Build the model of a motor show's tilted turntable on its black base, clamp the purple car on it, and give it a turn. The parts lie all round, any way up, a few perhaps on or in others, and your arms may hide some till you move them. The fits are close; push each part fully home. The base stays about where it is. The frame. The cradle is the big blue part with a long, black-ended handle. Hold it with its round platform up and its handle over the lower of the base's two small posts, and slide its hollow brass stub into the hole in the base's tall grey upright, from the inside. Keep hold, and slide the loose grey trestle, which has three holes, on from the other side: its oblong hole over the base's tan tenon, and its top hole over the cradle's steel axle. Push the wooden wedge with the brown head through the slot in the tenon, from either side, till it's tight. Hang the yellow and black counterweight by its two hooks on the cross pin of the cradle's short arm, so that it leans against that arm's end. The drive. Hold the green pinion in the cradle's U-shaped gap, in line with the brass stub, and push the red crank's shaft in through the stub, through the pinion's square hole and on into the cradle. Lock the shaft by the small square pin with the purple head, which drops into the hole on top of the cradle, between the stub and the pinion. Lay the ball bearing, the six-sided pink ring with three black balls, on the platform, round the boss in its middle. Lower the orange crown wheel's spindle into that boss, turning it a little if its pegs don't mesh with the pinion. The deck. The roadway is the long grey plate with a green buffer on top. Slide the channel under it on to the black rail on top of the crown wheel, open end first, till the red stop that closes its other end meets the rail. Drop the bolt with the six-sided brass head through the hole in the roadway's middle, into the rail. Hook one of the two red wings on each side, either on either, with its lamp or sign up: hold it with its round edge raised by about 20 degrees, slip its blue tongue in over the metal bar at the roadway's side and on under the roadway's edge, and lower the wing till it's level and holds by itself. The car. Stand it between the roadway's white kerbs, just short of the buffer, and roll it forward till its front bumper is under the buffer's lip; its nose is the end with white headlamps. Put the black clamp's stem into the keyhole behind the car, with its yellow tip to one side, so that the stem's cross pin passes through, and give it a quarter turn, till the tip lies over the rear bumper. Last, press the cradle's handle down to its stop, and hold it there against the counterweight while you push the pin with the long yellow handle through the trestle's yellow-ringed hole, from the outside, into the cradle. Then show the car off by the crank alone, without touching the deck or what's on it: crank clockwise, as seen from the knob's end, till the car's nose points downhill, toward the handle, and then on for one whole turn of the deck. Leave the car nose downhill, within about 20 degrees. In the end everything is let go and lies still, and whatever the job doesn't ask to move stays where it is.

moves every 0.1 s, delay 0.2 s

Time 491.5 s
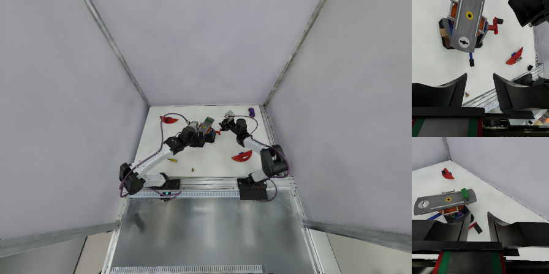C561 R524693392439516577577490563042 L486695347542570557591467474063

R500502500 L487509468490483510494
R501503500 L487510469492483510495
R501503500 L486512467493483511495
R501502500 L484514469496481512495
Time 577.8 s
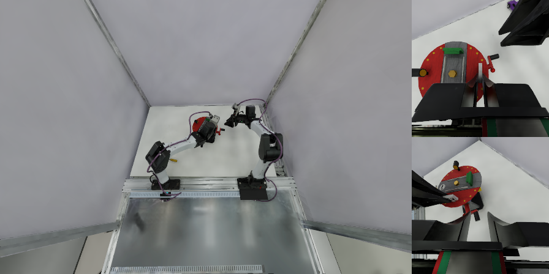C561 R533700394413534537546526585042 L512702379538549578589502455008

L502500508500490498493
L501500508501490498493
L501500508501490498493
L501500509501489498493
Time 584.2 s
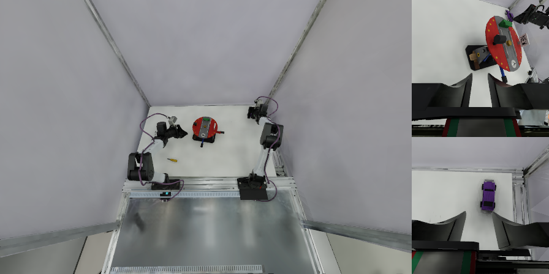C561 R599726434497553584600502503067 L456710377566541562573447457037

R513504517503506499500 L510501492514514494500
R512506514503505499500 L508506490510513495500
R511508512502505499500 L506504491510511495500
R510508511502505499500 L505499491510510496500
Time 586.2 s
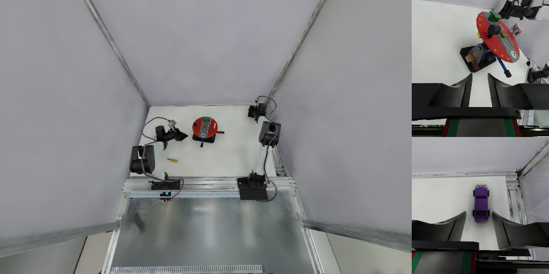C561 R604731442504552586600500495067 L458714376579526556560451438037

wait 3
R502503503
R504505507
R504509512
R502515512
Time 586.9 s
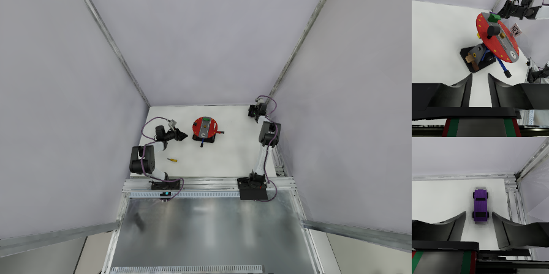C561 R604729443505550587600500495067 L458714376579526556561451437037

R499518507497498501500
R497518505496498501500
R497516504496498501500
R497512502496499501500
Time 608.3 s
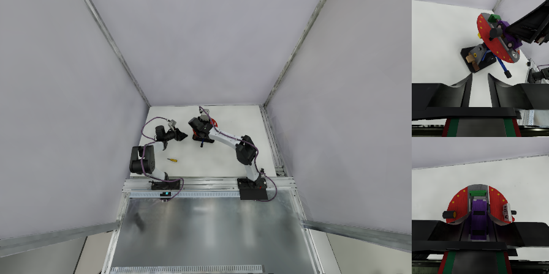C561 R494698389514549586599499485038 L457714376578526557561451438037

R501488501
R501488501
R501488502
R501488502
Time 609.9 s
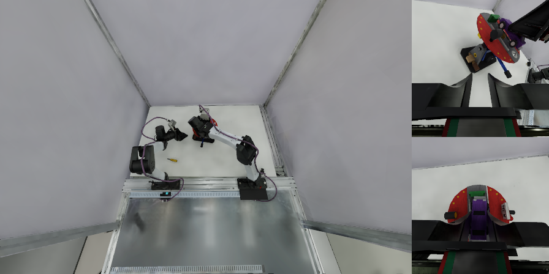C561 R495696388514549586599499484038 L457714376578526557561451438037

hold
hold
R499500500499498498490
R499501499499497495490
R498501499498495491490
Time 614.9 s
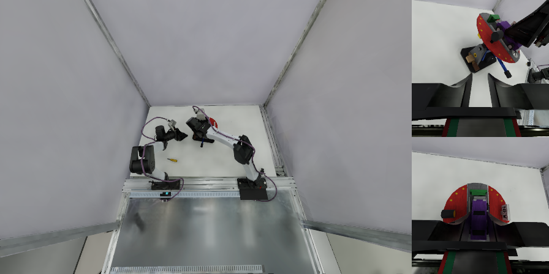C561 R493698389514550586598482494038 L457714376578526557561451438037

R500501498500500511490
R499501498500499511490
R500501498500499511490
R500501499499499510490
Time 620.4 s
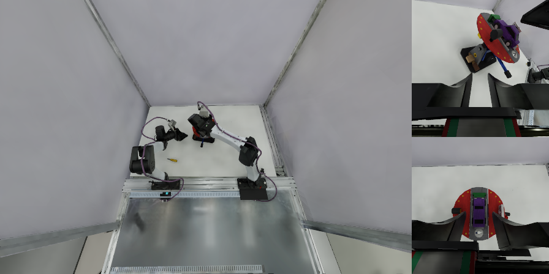C561 R495687385509551586600495492067 L457714376578526557561451438037

R544492466487505490495
R543496467487505490500
R545497466486505491500
R546497465485505492500
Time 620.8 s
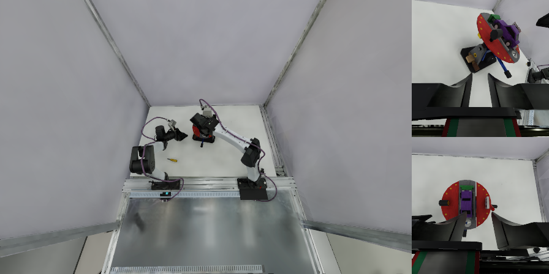C561 R504684378517558580598485490063 L457714376578526557561451438037

R548498463484505493500
R551501462482505494492
R551505461481505495492
R552511459479505494495
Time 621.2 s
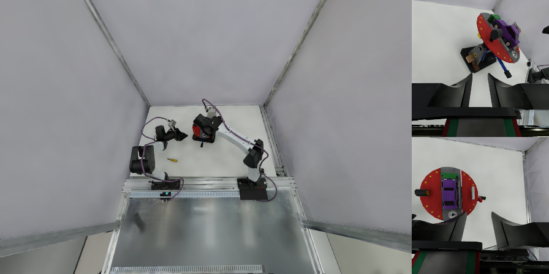C561 R514683371526564572596475488062 L457714376578526557561451438037

R551517458478505494500
R549519458477504495500
R548519458477504496500
R535514466482503498500
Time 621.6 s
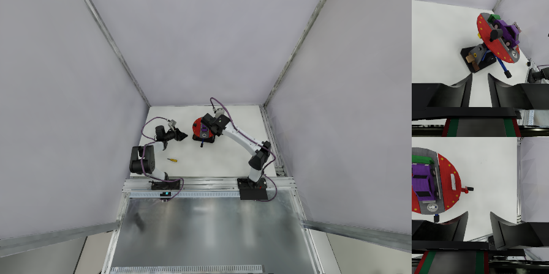C561 R528683363532572562594468488056 L457714376578526557561451438037

R535513465482502499493
R536515464481502500493
R543519460479502499495
R534514467483501500500
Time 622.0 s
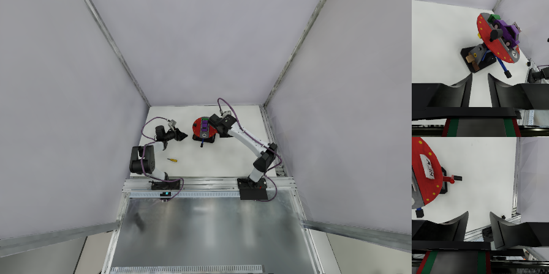C561 R538686357535579551593466488052 L457714376578526557561451438037

R532515465483501501500
R532516464482500502500
R539521460479501502500
R541521460479502504494
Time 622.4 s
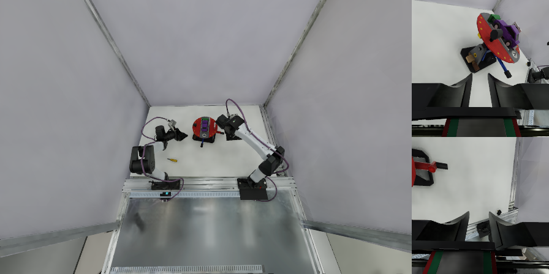C561 R548688350536584540593465488050 L457714376578526557561451438037

R539521459479501506494
R537522459480500507495
R524517467484499506500
R521518469485498507500
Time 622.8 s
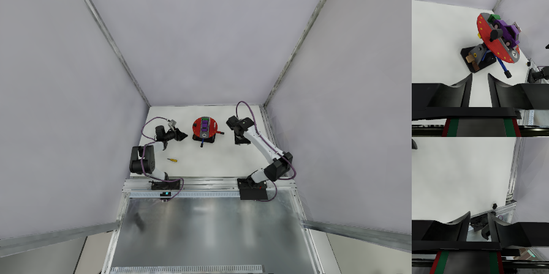C561 R562693342536590526593466488044 L457714376578526557561451438037

R522520470485498509500
R529525464483499510500
R522519471486500508500
R518519472488498510500
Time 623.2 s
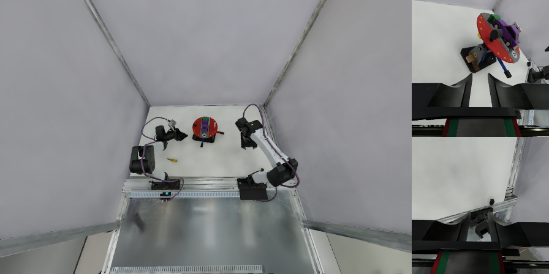C561 R571697336532594515595470489043 L457714376578526557561451438037

R518522472488497512500
R525528466487499513500
R517521472490499511500
R513521475491497512500
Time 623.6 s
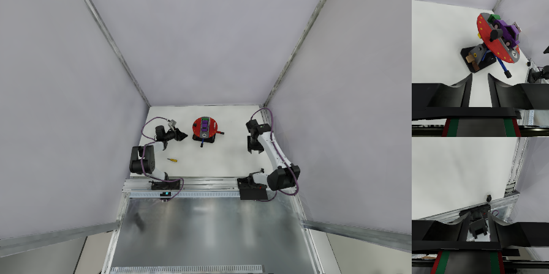C561 R580701329527596506596474487043 L457714376578526557561451438037

R514524476492496514500
R521530471490498516500
R513524476492498513500
R509526479494495514500
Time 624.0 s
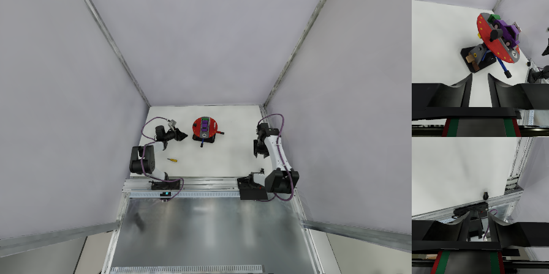C561 R589706323519598499597481484043 L457714376578526557561451438037

R507527482496495514500
R510531479496498514500
R509528480496498513500
R500522488497495512500
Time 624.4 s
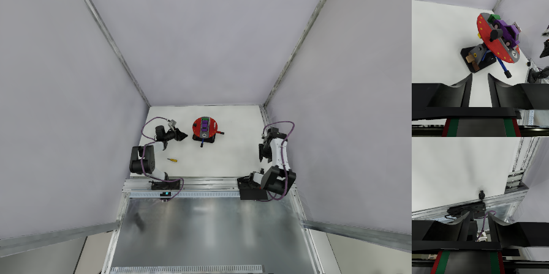C561 R596712317512599493598487483043 L457714376578526557561451438037

R495521491498495511500
R492522492498496510500
R491522491498498510500
R491521491498499509500
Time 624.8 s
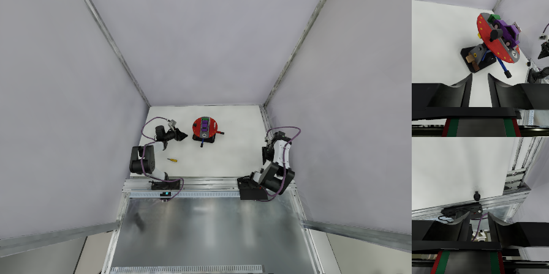C561 R601717315508599492598491484043 L457714376578526557561451438037

R491519492498499509500
R490519492498499509500
R490519491498499509500
R489519491498500509500
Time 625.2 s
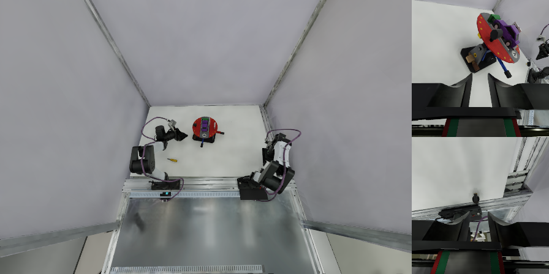C561 R602720314507599492598492484043 L457714376578526557561451438037

R488516491498500509500
R487513492498500509500
R486510493498499508500
R485509492498499508500
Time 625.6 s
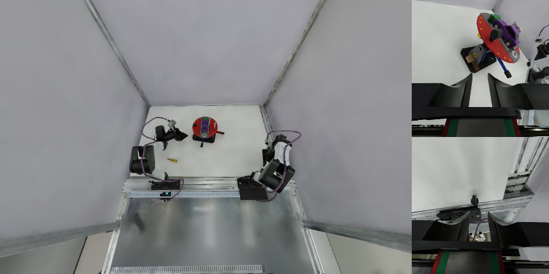C561 R603723313506599492598493484043 L457714376578526557561451438037

R485509492498500508500
R484509492498500509500
R486508493498500508500
R491504495499500505500
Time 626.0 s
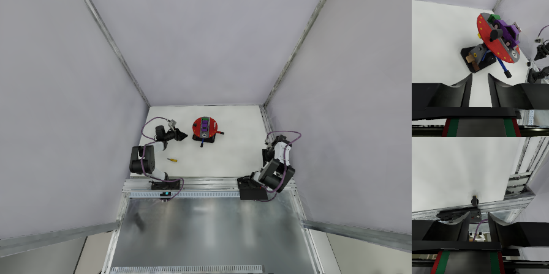C561 R603724313504600491599494484043 L457714376578526557561451438037

R495502497499500503500
R498500498
hold
hold
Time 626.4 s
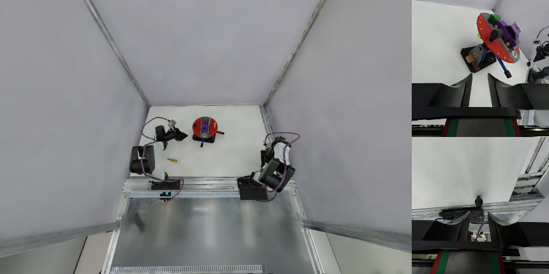C561 R600726312499600491599499484043 L457714376578526557561451438037

R499499498
hold
hold
hold
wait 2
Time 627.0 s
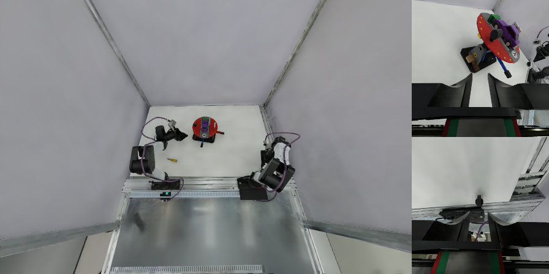C561 R600725312499600491599500484043 L457714376578526557561451438037

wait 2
R501507501
R500514502
R500519502
R501521503502499499500
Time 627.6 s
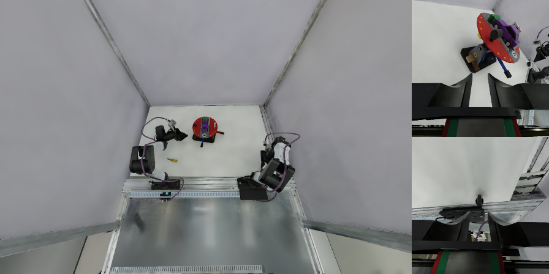C561 R600726311498599490599500484043 L457714376578526557561451438037

R504514506503499498500
R505512507504500497500
R505511508504500497500
R504510506503500498500
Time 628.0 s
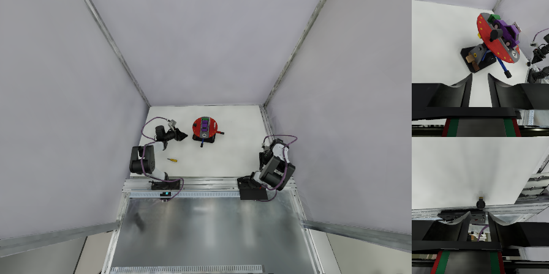C561 R599731310497599488599501484043 L457714376578526557561451438037

R503511505502500498500
R504511506502500498500
R503510505503500498500
R503509505503500498500
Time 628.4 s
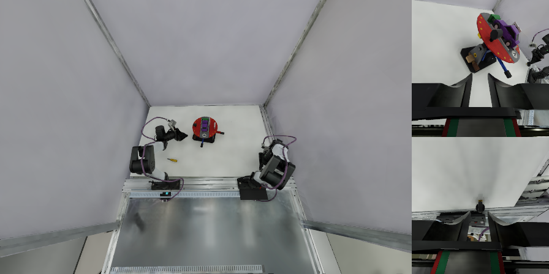C561 R599733310497599488599501484043 L457714376578526557561451438037

R503508505503500498500
R504507505503500498500
R504507505503500498500
R503506505
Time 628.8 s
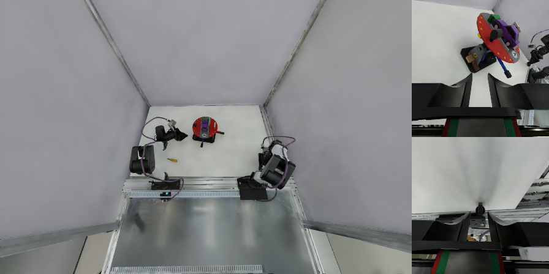C561 R599735310497599489599501484043 L457714376578526557561451438037

R503504505
R503503505502499499484
R503503505502500499484
R503503505502500499489
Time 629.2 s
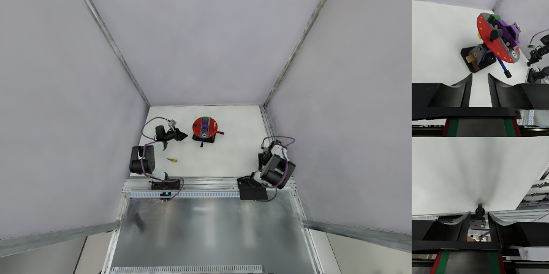C561 R599736310497599489599501484041 L457714376578526557561451438037

R503502504
R502501503
hold
R500500500500499500473
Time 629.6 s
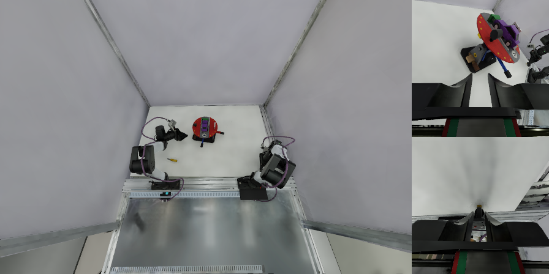C561 R599736311498600490599500484028 L457714376578526557561451438037

R500500499500500500473
R499500499499500500484
R499500499500500500491
R499500500500500500491
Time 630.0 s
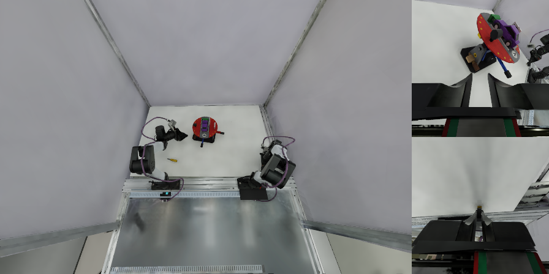C561 R600737311499600490599500484011 L457714376578526557561451438037

R500500499500500500491
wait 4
R500489500
R500479500
R497470502503497501491
R495464506506494501491
R484464513511489502491
R472467517513485504491
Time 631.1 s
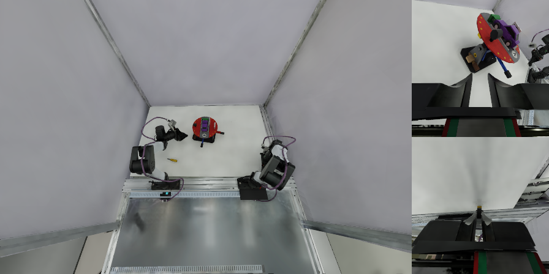C561 R600733311499600491599499485011 L457714376578526557561451438037

R472474515510487505491
R469476517510488506491
R467476520510489507491
R465476522511489506491
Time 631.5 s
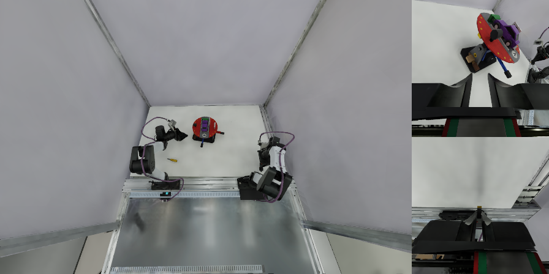C561 R593726315499600503600501500011 L457714376578526557561451438037

R461474524513490507491
R460473524513491507491
R460474525512492507491
R458473526512492508491
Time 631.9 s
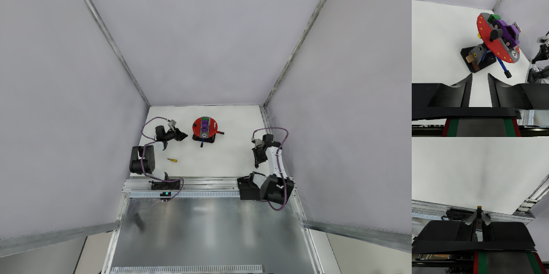C561 R583721320493599511598505517011 L457714376578526557561451438037

R458474527512492508491
R457473529513492509491
R456473532514492509491
R456472535514492510491
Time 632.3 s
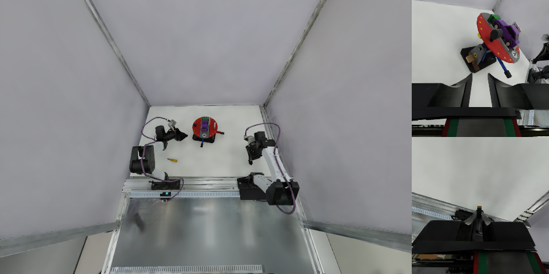C561 R571716324486598517595508531011 L457714376578526557561451438037

R455473536514491510491
R454473536514491511491
R453472536515490511491
R453471536515490512491
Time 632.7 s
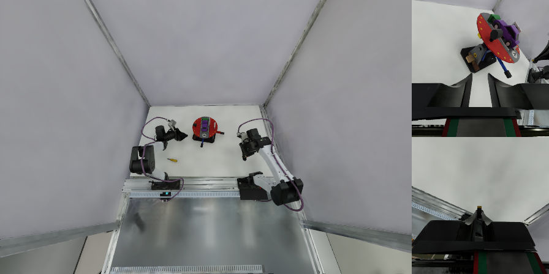C561 R560711330478595523589510544011 L457714376578526557561451438037

R451470537515489512491
R450470538514488512491
R450471537514488512491
R449470537514487513491
